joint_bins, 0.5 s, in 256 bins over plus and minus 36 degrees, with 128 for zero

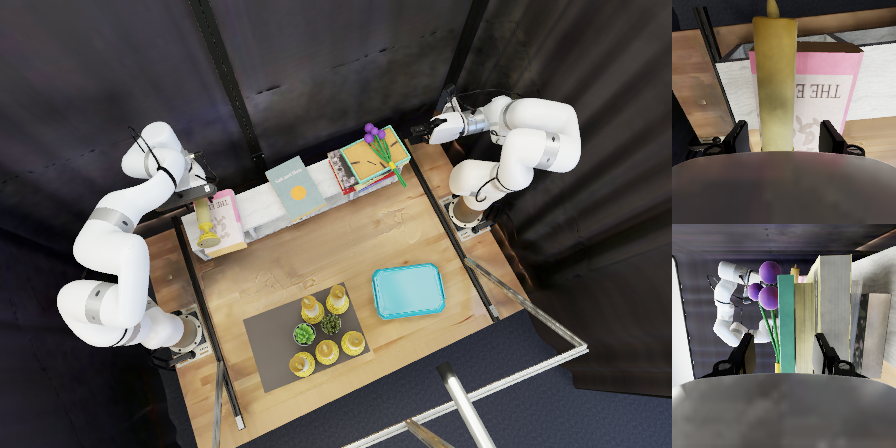R joints -120 -18 -5 15 66 103 -60, 251 -408 263, 16 99 0, 0 0 -100, 51. L joints 24 -6 32 67 -6 86 154, 311 307 269, -27 1 -96, -10 -99 2, 65. Camera -294 112 1481, 29 -13 -95, -41 -91 0

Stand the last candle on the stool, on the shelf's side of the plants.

128 128 128 128 128 128 128 148 124 129 133 129 132 128 128 189
